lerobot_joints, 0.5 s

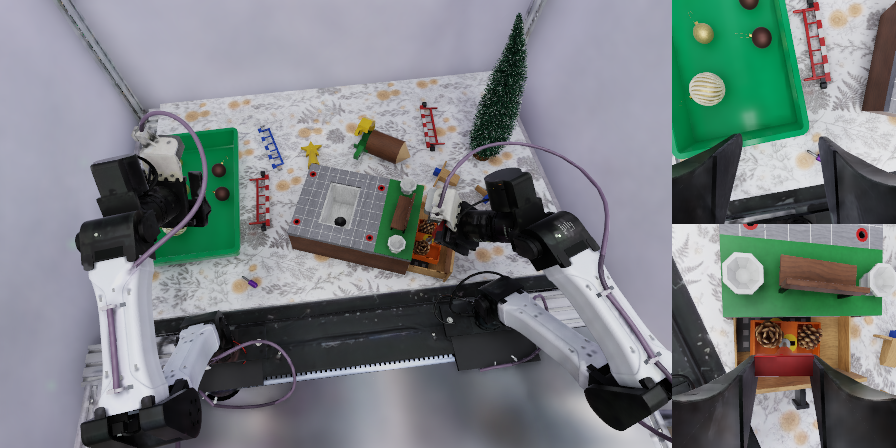R joints 20 36 45 -57 -25 -44, 152 -194 180, 43 61 -67, 90 -35 26, 42. L joints 6 51 65 -57 13 11, 233 303 250, 73 -14 -66, -18 -98 1, 63. Camera -167 44 881, 46 -3 -89, -11 -99 -2
{"right_j1.pos": 20.1, "right_j2.pos": 36.1, "right_j3.pos": 45.5, "right_j4.pos": -57.0, "right_j5.pos": -25.2, "right_j6.pos": -44.4, "right_grip.pos": 49, "left_j1.pos": 5.9, "left_j2.pos": 51.3, "left_j3.pos": 65.2, "left_j4.pos": -57.2, "left_j5.pos": 13.0, "left_j6.pos": 10.7, "left_grip.pos": 74}

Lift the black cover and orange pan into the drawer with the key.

{"right_j1.pos": 20.5, "right_j2.pos": 37.0, "right_j3.pos": 44.2, "right_j4.pos": -55.1, "right_j5.pos": -24.8, "right_j6.pos": -44.7, "right_grip.pos": 0, "left_j1.pos": 5.9, "left_j2.pos": 51.3, "left_j3.pos": 65.2, "left_j4.pos": -57.2, "left_j5.pos": 13.0, "left_j6.pos": 10.7, "left_grip.pos": 75}
